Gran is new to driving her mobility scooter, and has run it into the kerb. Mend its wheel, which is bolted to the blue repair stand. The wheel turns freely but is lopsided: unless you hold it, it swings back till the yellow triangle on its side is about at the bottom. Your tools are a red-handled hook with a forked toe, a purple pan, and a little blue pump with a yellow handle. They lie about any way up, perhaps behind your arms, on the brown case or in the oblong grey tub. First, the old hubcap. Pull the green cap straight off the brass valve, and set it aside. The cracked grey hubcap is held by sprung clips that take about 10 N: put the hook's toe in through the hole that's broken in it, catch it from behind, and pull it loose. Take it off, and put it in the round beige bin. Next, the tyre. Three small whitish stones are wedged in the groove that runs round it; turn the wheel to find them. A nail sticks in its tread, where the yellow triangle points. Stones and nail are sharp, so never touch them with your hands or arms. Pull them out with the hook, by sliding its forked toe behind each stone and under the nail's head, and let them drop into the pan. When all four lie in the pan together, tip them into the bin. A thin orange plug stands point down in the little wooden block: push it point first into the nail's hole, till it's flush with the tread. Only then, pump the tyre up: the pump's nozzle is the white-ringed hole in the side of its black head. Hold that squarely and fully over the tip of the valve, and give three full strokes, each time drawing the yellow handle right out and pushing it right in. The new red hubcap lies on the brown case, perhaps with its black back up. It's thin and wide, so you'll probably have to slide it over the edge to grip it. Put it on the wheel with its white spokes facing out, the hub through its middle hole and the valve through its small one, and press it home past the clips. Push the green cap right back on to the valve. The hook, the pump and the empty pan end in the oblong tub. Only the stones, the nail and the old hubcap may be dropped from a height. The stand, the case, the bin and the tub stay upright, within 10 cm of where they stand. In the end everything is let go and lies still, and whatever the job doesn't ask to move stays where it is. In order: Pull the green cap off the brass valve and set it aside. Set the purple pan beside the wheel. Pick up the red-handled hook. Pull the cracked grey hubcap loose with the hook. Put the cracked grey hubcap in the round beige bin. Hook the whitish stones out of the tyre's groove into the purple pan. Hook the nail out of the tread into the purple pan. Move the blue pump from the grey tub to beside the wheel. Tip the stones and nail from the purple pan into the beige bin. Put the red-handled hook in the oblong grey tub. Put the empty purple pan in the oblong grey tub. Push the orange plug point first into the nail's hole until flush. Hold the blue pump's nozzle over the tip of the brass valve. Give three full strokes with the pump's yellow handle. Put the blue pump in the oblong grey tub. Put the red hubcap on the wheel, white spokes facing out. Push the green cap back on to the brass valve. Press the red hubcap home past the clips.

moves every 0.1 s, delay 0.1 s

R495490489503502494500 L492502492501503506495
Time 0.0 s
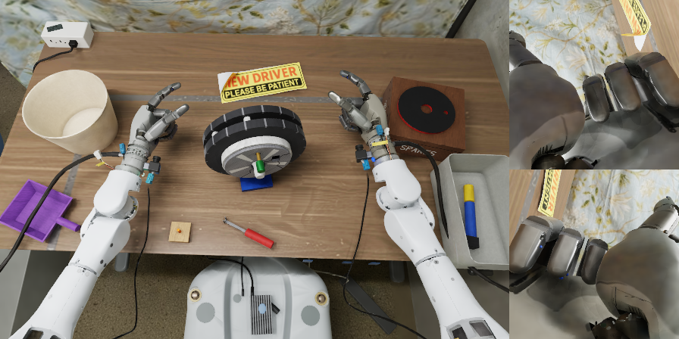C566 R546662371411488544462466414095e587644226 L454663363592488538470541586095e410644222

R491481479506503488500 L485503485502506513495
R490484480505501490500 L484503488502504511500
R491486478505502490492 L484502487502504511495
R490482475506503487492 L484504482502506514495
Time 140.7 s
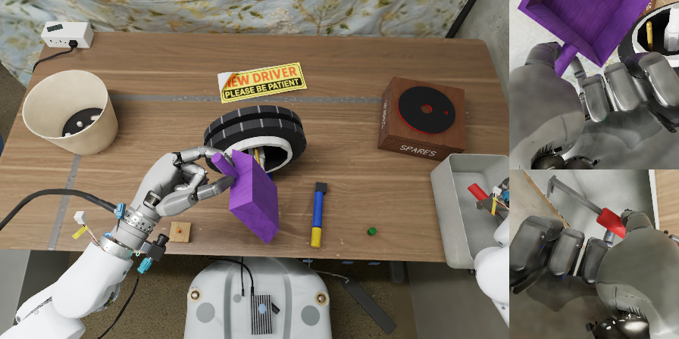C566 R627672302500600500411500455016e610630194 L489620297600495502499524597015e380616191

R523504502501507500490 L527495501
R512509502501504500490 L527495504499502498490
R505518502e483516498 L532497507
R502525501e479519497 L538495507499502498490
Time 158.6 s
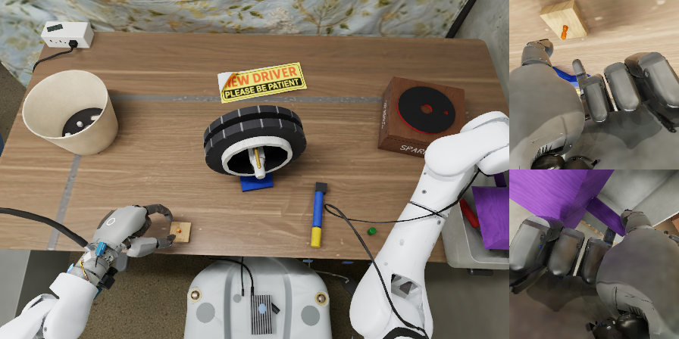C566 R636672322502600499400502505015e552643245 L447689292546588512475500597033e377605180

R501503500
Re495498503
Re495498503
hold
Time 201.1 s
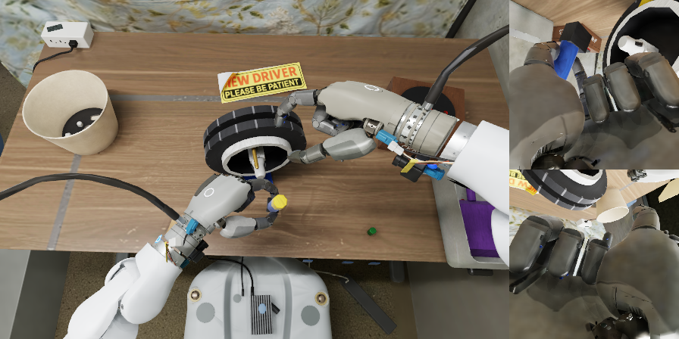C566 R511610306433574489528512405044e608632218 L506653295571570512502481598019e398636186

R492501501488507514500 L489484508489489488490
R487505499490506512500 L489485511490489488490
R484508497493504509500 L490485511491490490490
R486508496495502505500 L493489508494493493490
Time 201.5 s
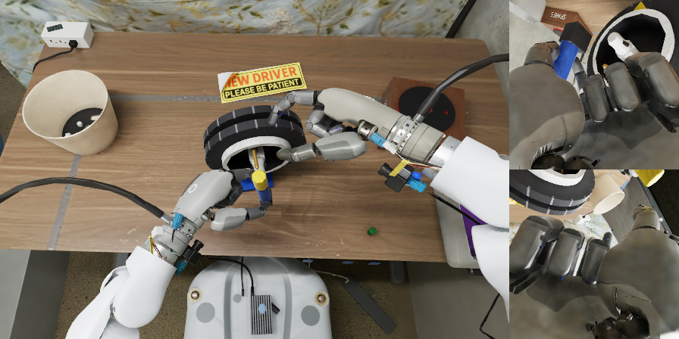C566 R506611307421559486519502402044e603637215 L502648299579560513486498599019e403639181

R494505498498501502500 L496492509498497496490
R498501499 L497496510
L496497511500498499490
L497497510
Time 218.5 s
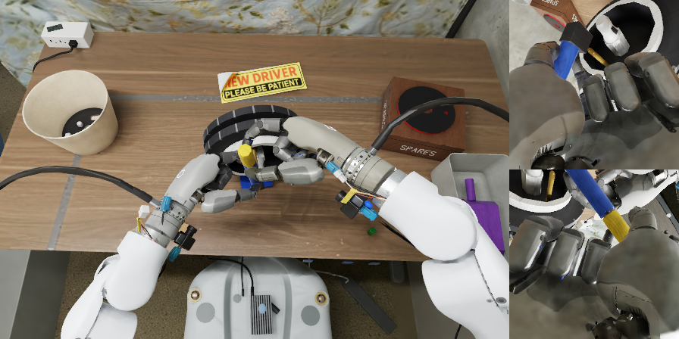C566 R496620303420559489513499401033e600640211 L498645305581557514482502598019e406641184

R498496499 L505501495498502499490
R499497499 L505501495
R499497499 L503500497
R500499500 L502500498
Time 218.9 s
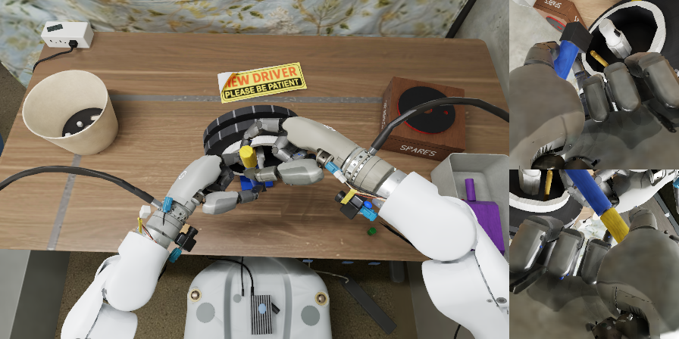C566 R495619302420559489513500401033e600640210 L499645304582556512483503598019e406641184

R502509501499500504500
R504518501498499508500
R504518501497500506500
R504517501497500506500
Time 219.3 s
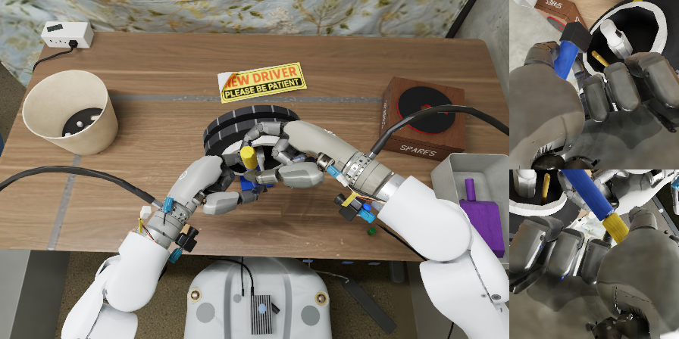C566 R496623302416553487515499401033e598641205 L499645304582556512483503599019e406641184

R503515501498500507500
R505518502497500506500
R503512501498500503500
R503509501499500503500
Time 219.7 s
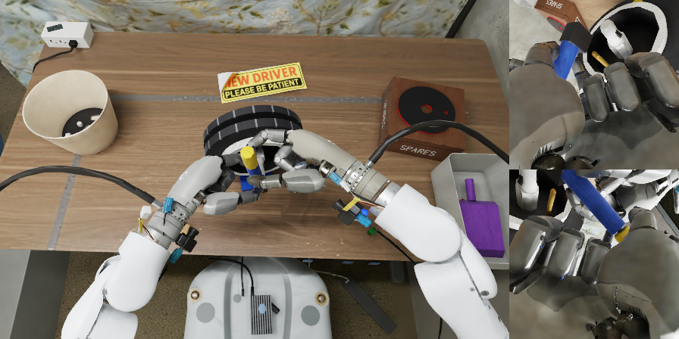C566 R497628302412546485516498401033e596643199 L499645304582556512483503599019e406641184

R502508500499500504500
R503511501498500503500
R502510501499500503500
R502509501499500504500
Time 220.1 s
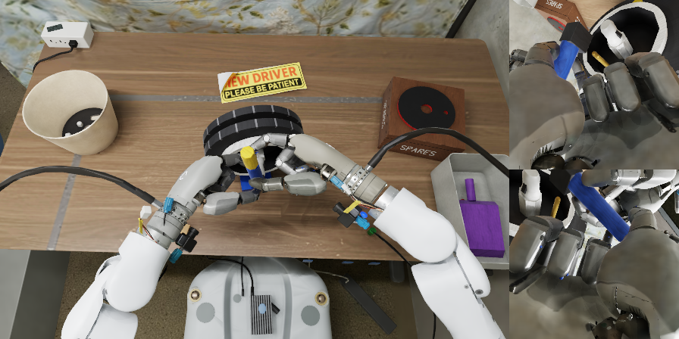C566 R497630303410542484516498401033e595643197 L499645304582556512483503599019e406641184

R502509500498500504500
R501507500
R500503500
hold
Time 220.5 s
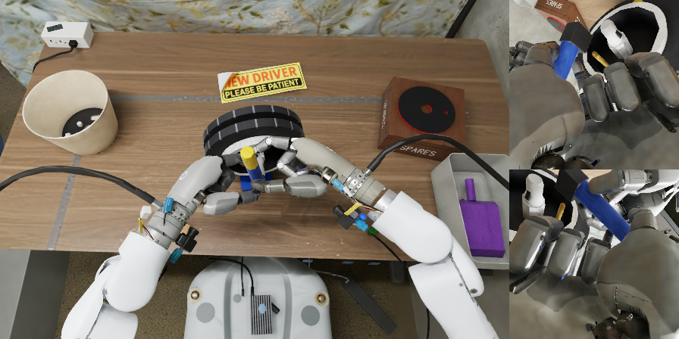C566 R498633303409538484517497401033e594644195 L499645304582556512483503599019e406641184

R500501500500500500465
R500501500500500500465
R500501500500500500484
R500501500500500500484
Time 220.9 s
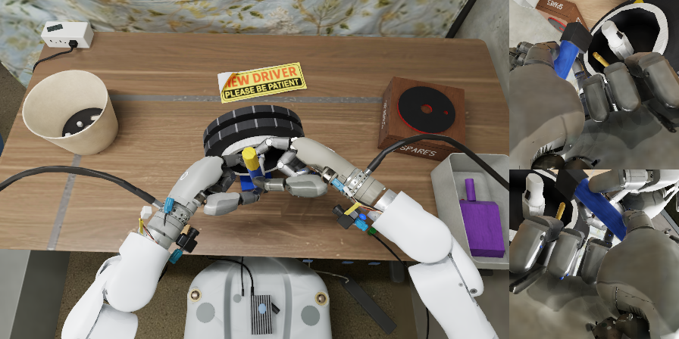C566 R498633303409538484516498401019e594644195 L500645303582556512483504599019e406641184

R500501500500500500484
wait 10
L499500501501500500521
L499500501501500500521
L499500501500500500514
L503501497
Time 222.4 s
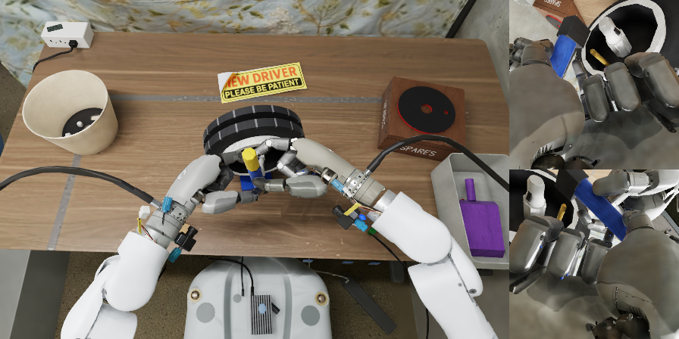C566 R498633303409538484516497401019e594644195 L499645304582556513483502598033e406641183

L502500498
L502500499
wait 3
L490493498
L480487496
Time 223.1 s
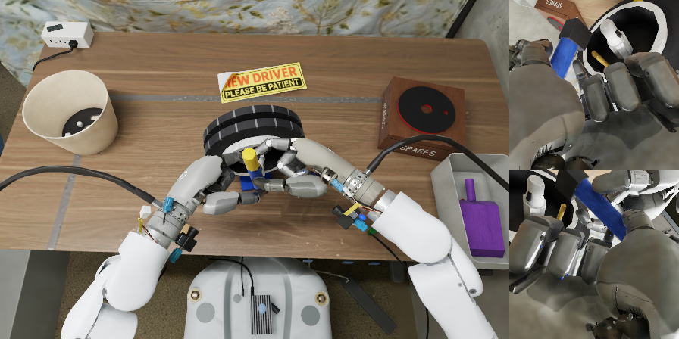C566 R498633303409538484516497401019e594643194 L499644303582556511484504599034e405640182

R512497491500501499490 L472483494501499501505
R523494482 L469484491500499501505
R521497484 L477490493
R525505493497503495490 L480493495
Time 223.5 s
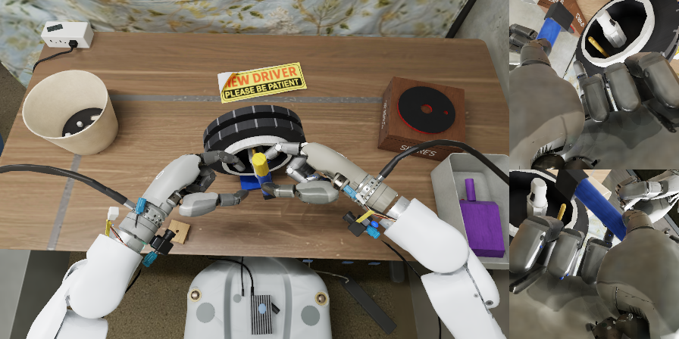C566 R504631298409538485516498401019e596641189 L489638301582556512483503599038e402636177

R532509497495505492490 L480492493
R538509498495507490490 L477489492
R526506498497505493490 L483493495
R525506498497504493490 L492498498
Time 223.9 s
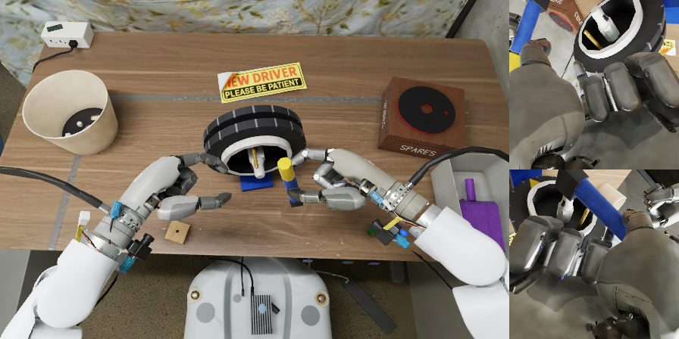C566 R515634298412546488509491401019e600637184 L483635298582556511484503599038e401634173

R531508498495505492490 L498500499
R537509500495507490490
R525506500497505493490
R525506500497505493490
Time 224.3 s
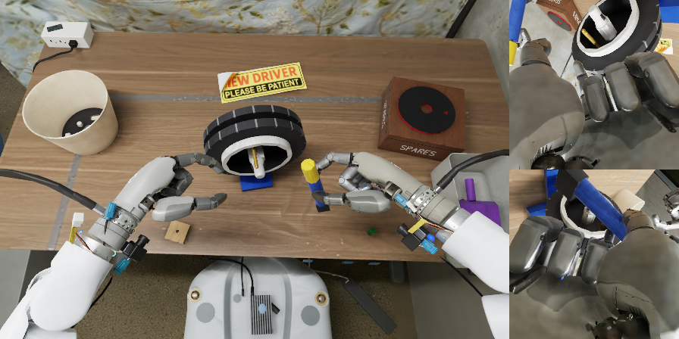C566 R527637297417556492499484401019e603633180 L482634298582556512483503599038e401633171

R531509499496506491490
R537510500495507490490
R525506499497504493490
R525505500497504493490e510487497
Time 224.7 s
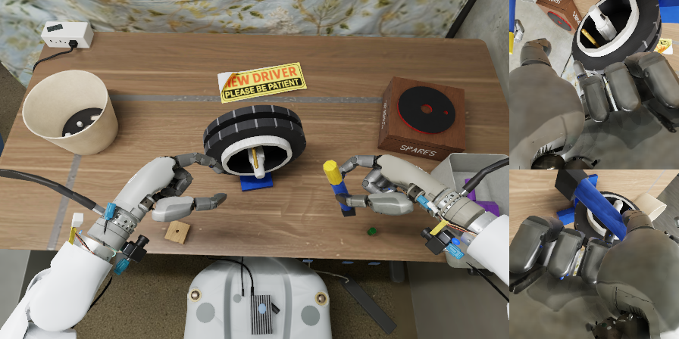C566 R539640297423564495490479403019e606629178 L482634298582556512483503599038e401633171

R531508499495506491490
R537510500495507490490
R524506500497504493490
R525506500497504493490
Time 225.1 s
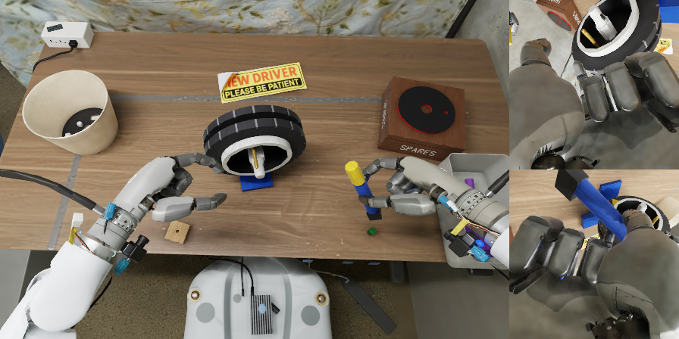C566 R549642297430571496481476405019e610625177 L482634298582556512483503599038e401633171

R531508499495506491490
R537509500495507490490
R524505500497504493490
R525506500497504493490
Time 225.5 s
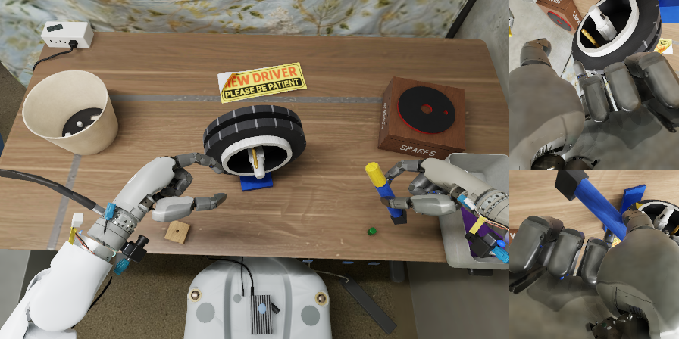C566 R561645298438579497470473408019e613620177 L482634298582556512483503599038e401633171

R532509499495506491490
R537510500494507490490
R524506500496504494490
R525506500497504493490
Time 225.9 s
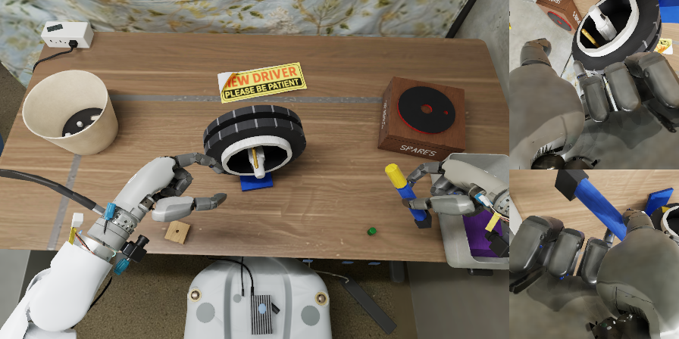C566 R572648297446584496461471412019e616616178 L482634298582556512483503599038e401633171

R532509500496506491490
R537510500495507490490
R524507499496504494490
R524507499496504494490
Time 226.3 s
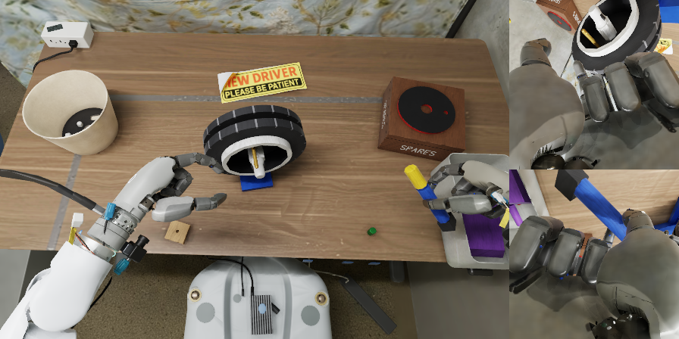C566 R584651298456590495451472418019e619611180 L482634298582556512483503599038e401633171

R532508499495506491490
R537509500495507490490
R524507500496504493490
R524507499496504493490
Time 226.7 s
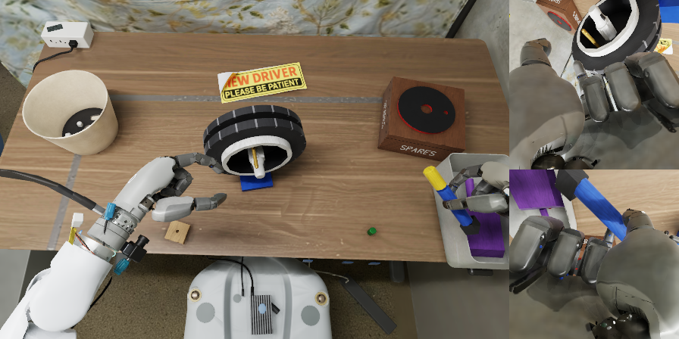C566 R596654298466594493442473423019e622605183 L482634298582556512483503599038e401633171

R531508499495506492490
R537510499494507491490
R524507500496504493490
R524507500496504493490
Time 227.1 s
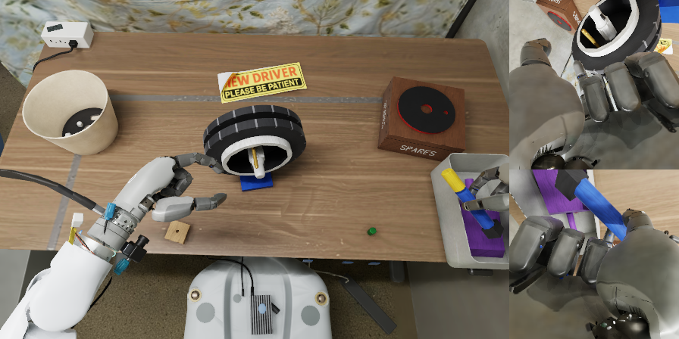C566 R607657298475596489433475430019e625600186 L482634298582556512483503599038e401633171

R531509499495506491490
R537510499495507490490
R523508499496504494490
R523509498496504494490
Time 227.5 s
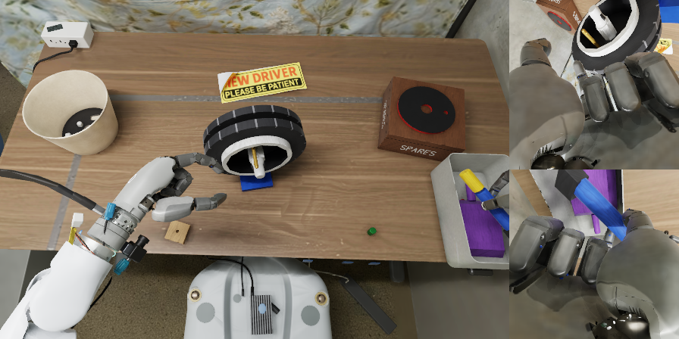C566 R619660298485598486426479436019e626596191 L482634298582556512483503599038e401633171

R531510499495506491490
R536512499494507490490
R523509499496504494490e501501512
R515518499497502496490e499510508
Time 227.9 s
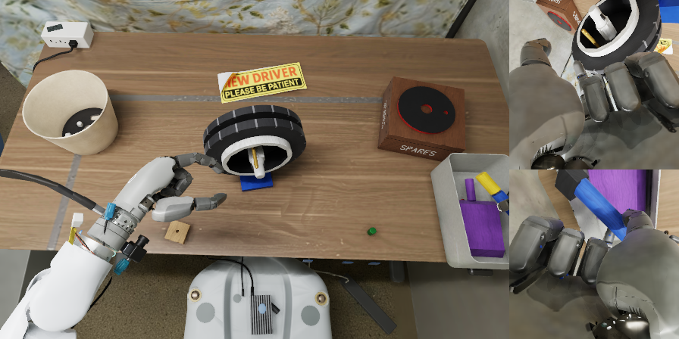C566 R630663298495598481419485443019e627593196 L482634298582556512483503599038e401633171

R513530500498502497490
R511526499498502497490
R505527499
R502529501
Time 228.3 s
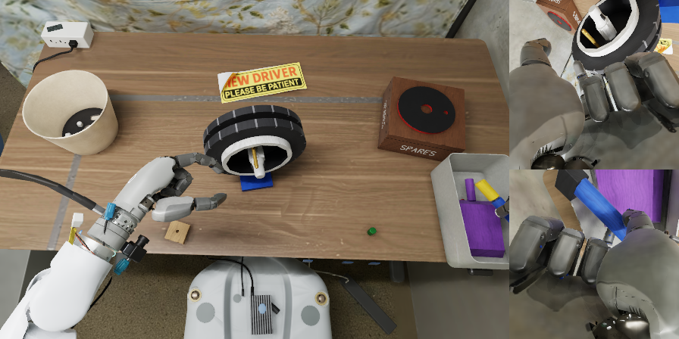C566 R634673298498598479418487445019e626597198 L482634298582556512483503599038e401633171

R500527499e495523500
R501522499e494525498
R498521500
R499518500
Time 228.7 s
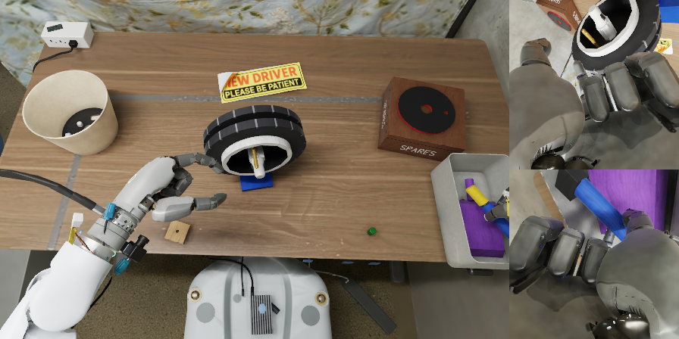C566 R634682298498598479417486445019e625603199 L482634298582556512483503599038e401633171

R501514501
R501512500e495515498
R501509500e494515497
R499509499
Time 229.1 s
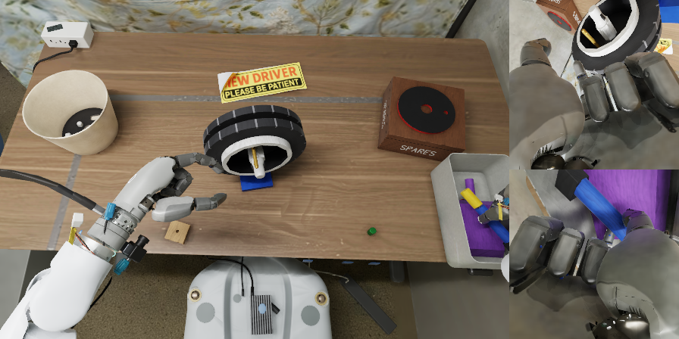C566 R634687298498598479418486445019e624608199 L482634298582556512483503599038e401633171

R500508500
R501508500
R501508500
R501506500e495511497
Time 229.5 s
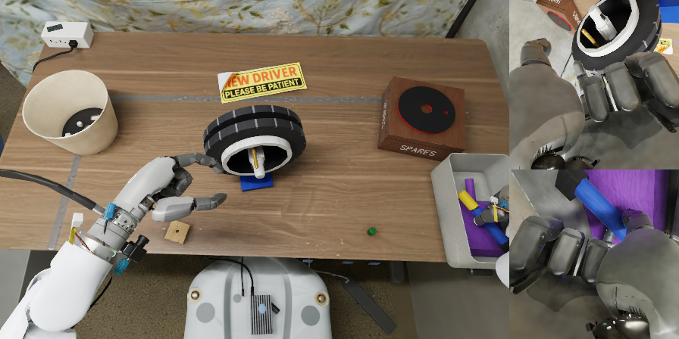C566 R634690298498598479417486445019e623611198 L482634298582556512483503599038e401633171

R501503500500500500520e496509497
R500502499500501501520
R500501499500500500514
R499503498
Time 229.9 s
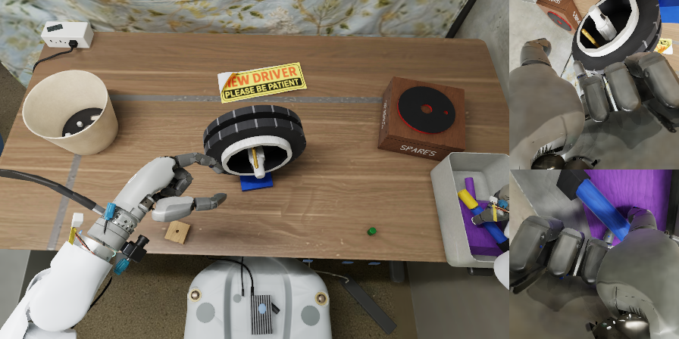C566 R634690299498598480417487445033e622612198 L482634298582556512483503599038e401633171

R499503497
R499503497
R499503497
R499503498
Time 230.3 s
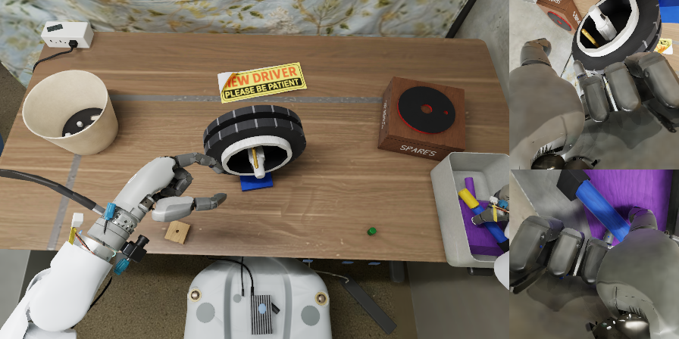C566 R634690299499598480417488445033e622612197 L482634298582556512483503599038e401633171

R499503498
R499503498
R499503497
R499503497
R499503497
R499503497
R499503498
R499502498
R499502497
R498503497
R499503498
R499503498
R499486498
R498469497
R503454503
R505450506
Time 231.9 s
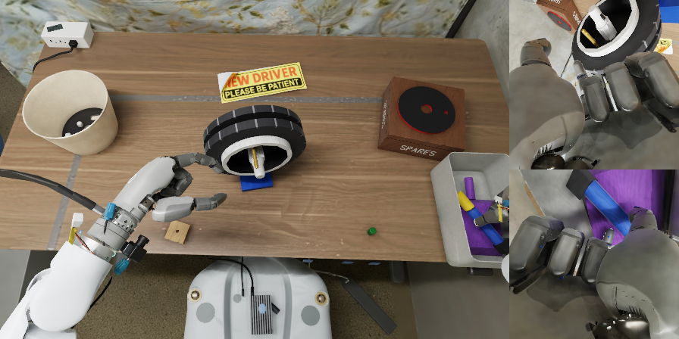C566 R633684296496597477418484446033e623609198 L482634298582556512483503599038e401633171

R502458522500498500507e505486515
R498465537499495501507e505488530
R498473546500494501513
R499480546501494501511
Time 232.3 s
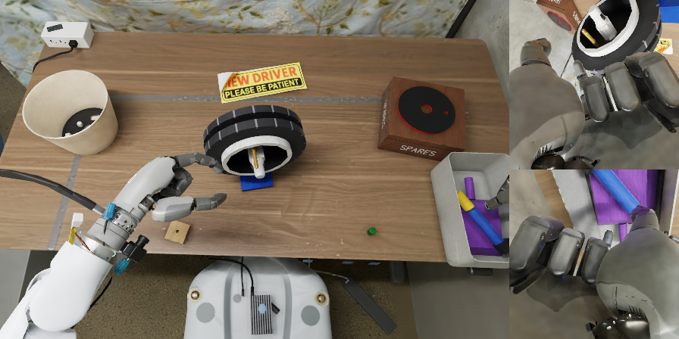C566 R631672304495596474421480442041e625603204 L482634298582556512483503599038e401633171

R499485544500494501506
R501487532501496500500
R500486533501496501512e497504524
R497488537499494502512e494508530
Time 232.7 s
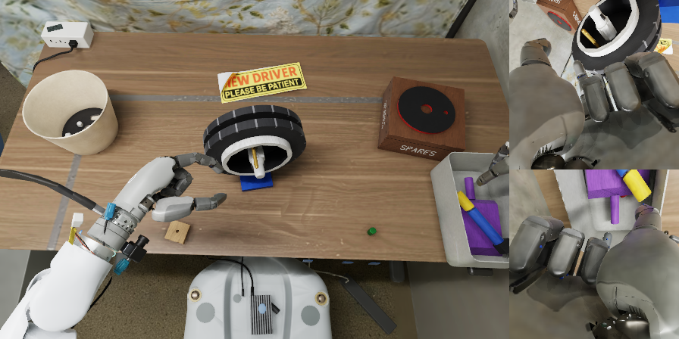C566 R629669318494595471427476436054e625601217 L482634298582556512483503599038e401633171

R495487542499494503506
R498487533501496502500
R496486533501495503515
R494487535499494503515
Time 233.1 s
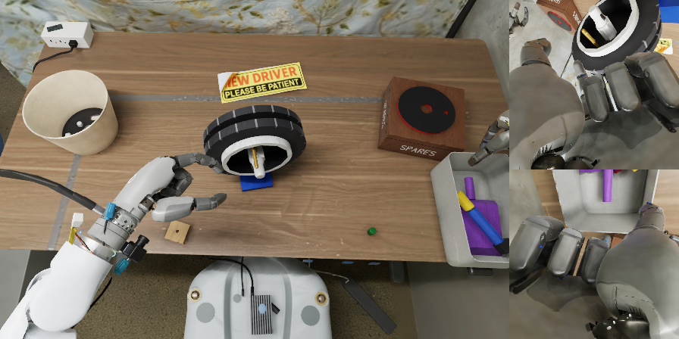C566 R627667329493594468433471432063e622604227 L482634298582556512483503599038e401633171

R493485540499493504508
R495486531500495503500
R495486530500495504517e493488528
R491487534498492505517e490485534
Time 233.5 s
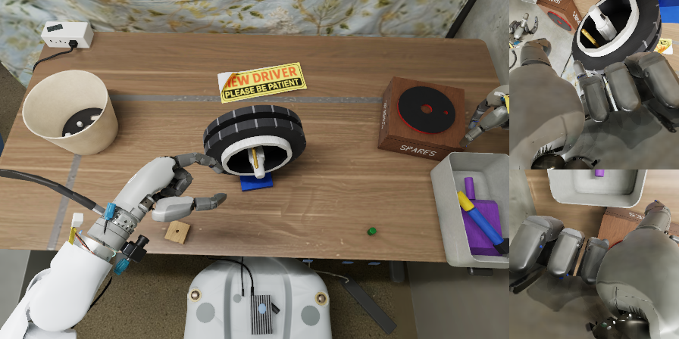C566 R623664342489592463442464427082e618604240 L482634298582556512483503599038e401633171

R491483538498491505508
R494485528500494503500
R490487523500494504500
R487490520499492505500
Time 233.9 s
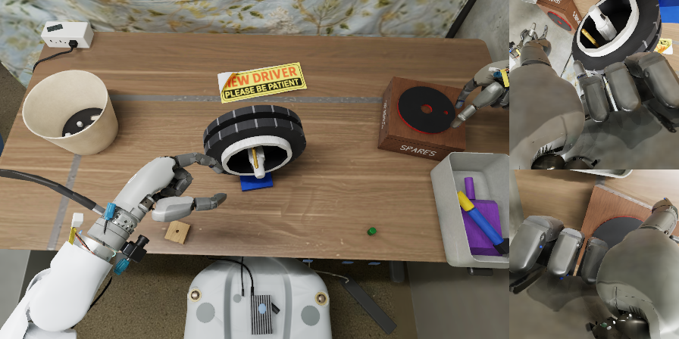C566 R619661352489590458454458422089e613600252 L482634298582556512483503599038e401633171

R486490520499492505500e489483523
R490490518500494504500e491482520
R499492511
R500499506
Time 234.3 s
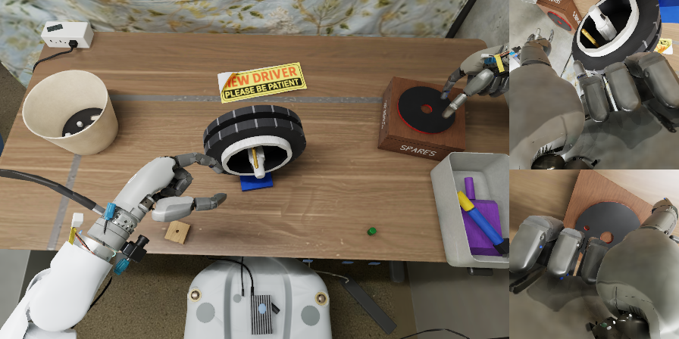C566 R613659357487589455464454419089e609596259 L482634298582556512483503599038e401633171

R500505504501499500500
R500508503
R501507502
R501506502
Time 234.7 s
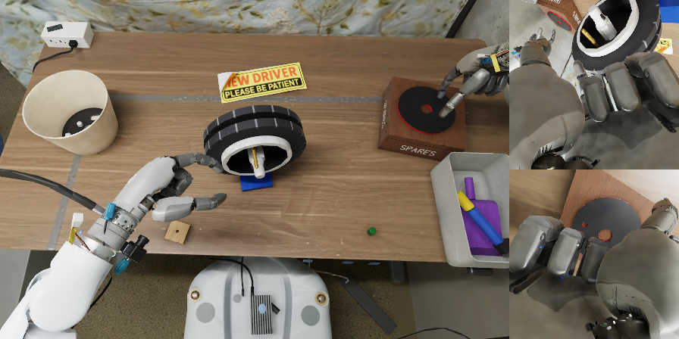C566 R613661358488589456465454418089e608596260 L482634298582556512483503599039e401633171

R501506502500499500500e501494502
R500506502e501493502
R505502501
R506499501
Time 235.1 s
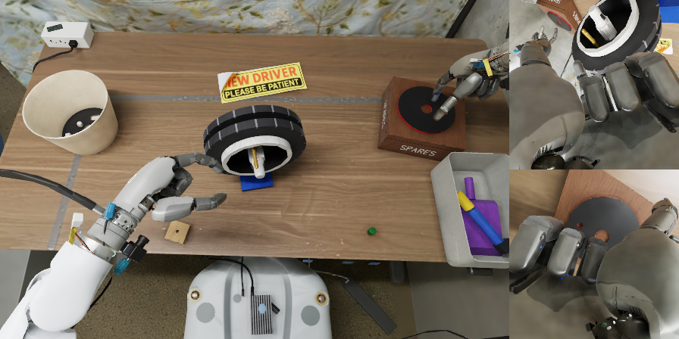C566 R611665358488588455467453418089e608595260 L482634298582556512483503599039e401633171

R505497502
R504497502
R504497502
R503497502
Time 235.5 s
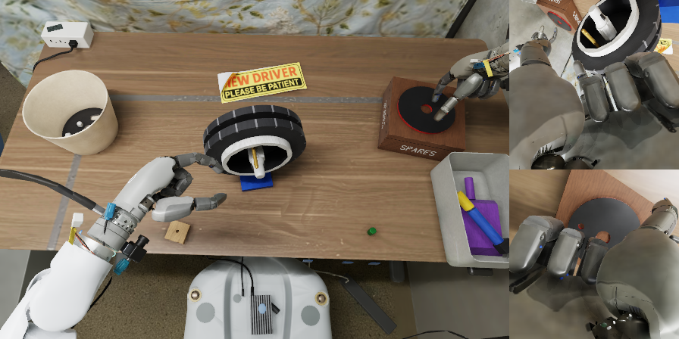C566 R612665358488588455466454418089e608595260 L482634298582556512483503599039e401633171

R503497502
R502498501
hold
hold
hold
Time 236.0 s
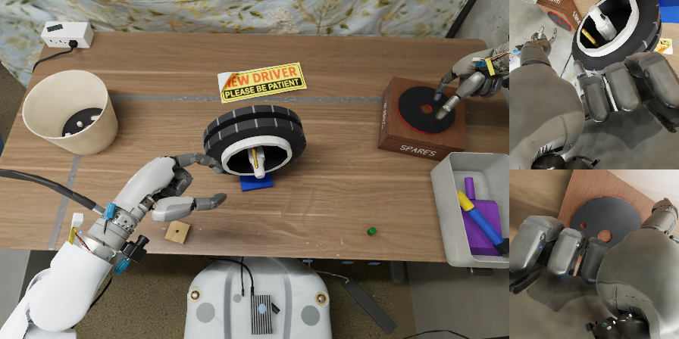C566 R612664359488589455466454418089e608595260 L482634298582556512483503599039e401633171

hold
R499510499
R498517498
R498517496
R497515497
R497513498
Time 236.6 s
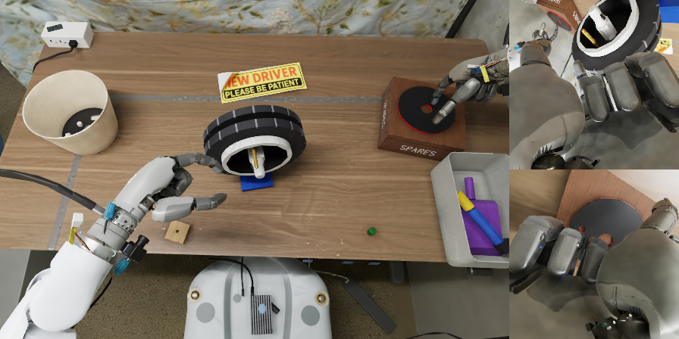C566 R612669358488589456466455418089e608597260 L482634298582556512483503599039e401633171

R497512498
R498511498
R498508498
R498508498
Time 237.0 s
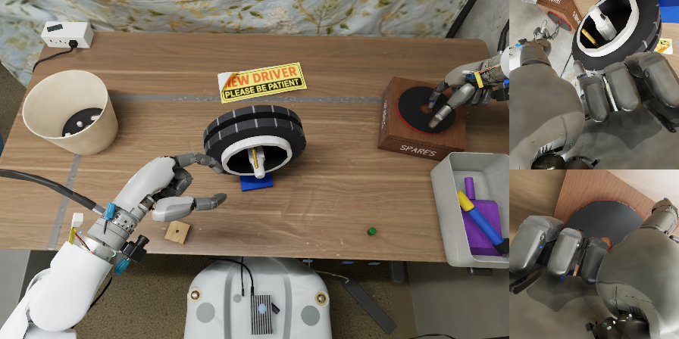C566 R612673358488589456466455418089e607598259 L482634298582556512483503599039e401633171

R498509499
R498509499
R498507499e500497502
R498504499e501496501
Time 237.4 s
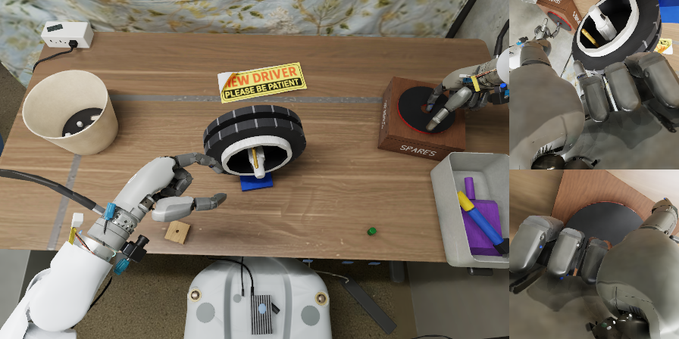C566 R611676358487589456466454418089e607599259 L482634298582556512483503599039e401633171

hold
hold
hold
hold
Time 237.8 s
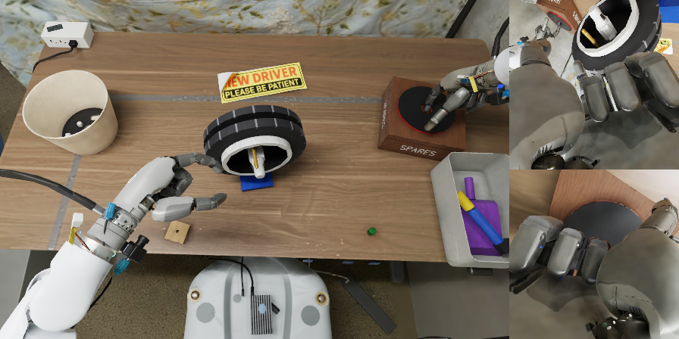C566 R611676358488589456466454418089e609598258 L482634298582556512483503599039e401633171

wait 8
R495501491
R490501482
R485501477
R483501477
R482501477
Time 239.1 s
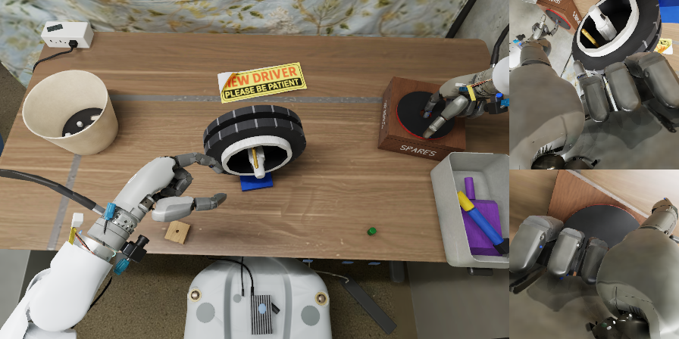C566 R608676350488589456465455418089e614599251 L482634298582556512483503599039e401633171

R482501477
R482501476
R482501476
R487501486
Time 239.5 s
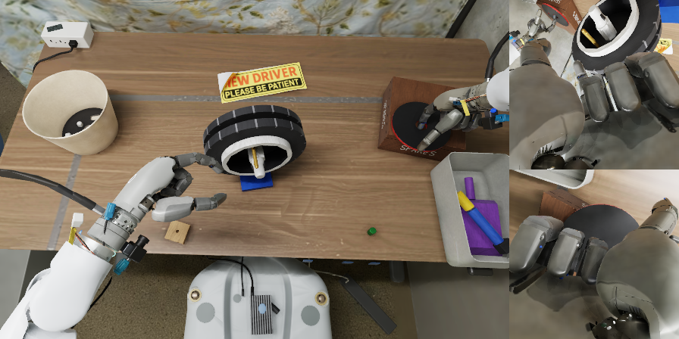C566 R602676342488589456465455418089e618598244 L482634298582556512483503599039e401633171

R492501495
R495488500
R496475501
R495464499
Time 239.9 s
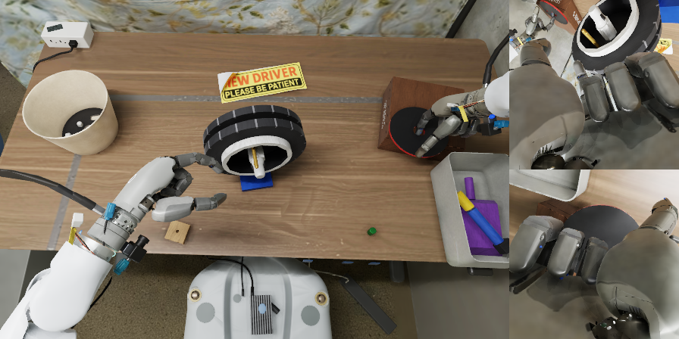C566 R601673339488588454465453419089e620597241 L482634298582556512483503599039e401633171

R495459495503501502500
R493470497505506507500
R494482502506512510500
R494491503505514511494
